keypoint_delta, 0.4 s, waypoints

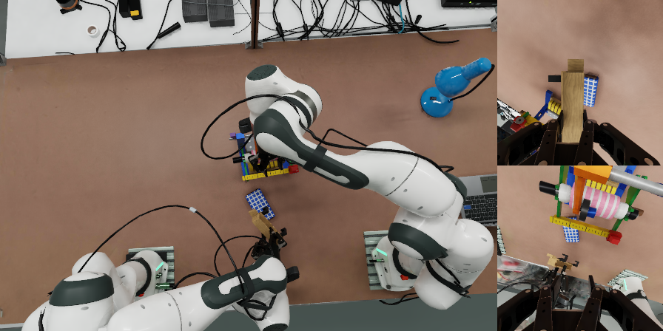R 77 856 107, 15 84 -51, 91 9 41, 51. L 70 1032 -108, 1 79 62, -82 36 -45, 33. Camera 1203, 0 99 14, 100 0 0

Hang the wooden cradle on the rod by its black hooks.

R490531453493479479496455434 L512457526519464542472498500
